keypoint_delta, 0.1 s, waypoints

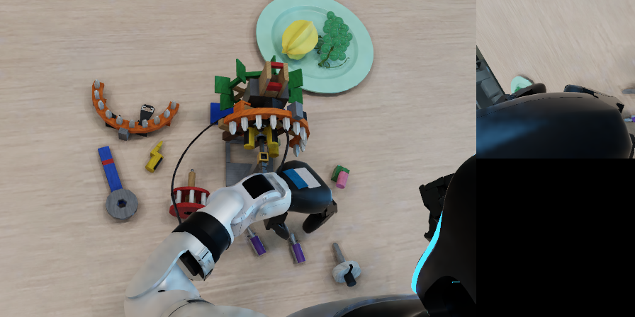R 393 545 217, 20 79 58, -37 61 -70, 22, tips -33 70 132, -34 98 125, -59 42 53. L 226 688 207, 15 87 -47, 95 1 31, 24, tips 25 67 118, 25 100 120, 54 44 49. Camera 728, 17 89 42, 98 -19 0

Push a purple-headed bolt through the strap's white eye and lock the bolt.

R499500500502494505499502498t500501500 L502501497495499496503499500t500501500i500500500
